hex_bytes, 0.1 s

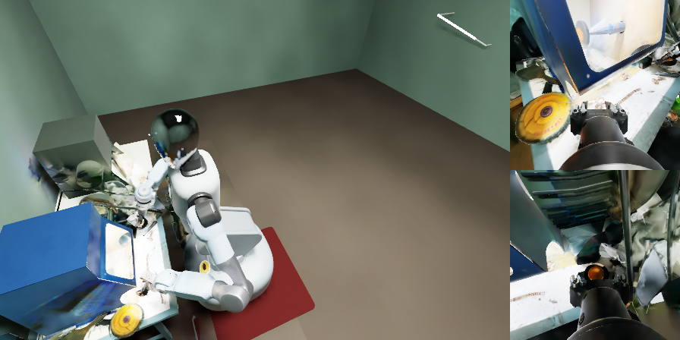R -711 1309 903, -34 94 -3, -10 0 99, 71. L -602 1336 533, -69 70 19, 27 0 96, 54. Camera 1366, 0 68 73, 100 0 0

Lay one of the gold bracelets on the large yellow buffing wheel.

7FE80F8097FA7F9800B767F77FA7FB800800800E19
